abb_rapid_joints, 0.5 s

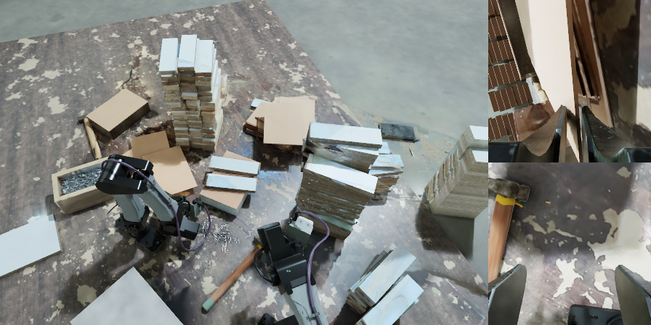R joints 56 52 58 -67 28 40, 153 -193 201, 63 8 -77, 14 -99 1, 70. L joints -62 91 18 -41 -65 -28, 156 329 40, 72 58 -39, -30 -25 -92, 12. Camera -178 -267 1103, 48 33 -81, 58 -82 1
T_ROB_R: MoveAbsJ [55.5,51.9,58.0,-67.3,28.1,39.8], vmax, fine, tool0;
T_ROB_R: g_MoveTo 69.5;
T_ROB_L: MoveAbsJ [-62.2,91.2,17.7,-41.4,-64.5,-27.7], vmax, fine, tool0;
T_ROB_L: g_MoveTo 11.6;

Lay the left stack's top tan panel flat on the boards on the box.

T_ROB_R: g_MoveTo 70.4;
T_ROB_L: MoveAbsJ [-59.1,70.2,26.6,-71.4,-66.4,-19.7], vmax, fine, tool0;
T_ROB_L: g_MoveTo 0.0;
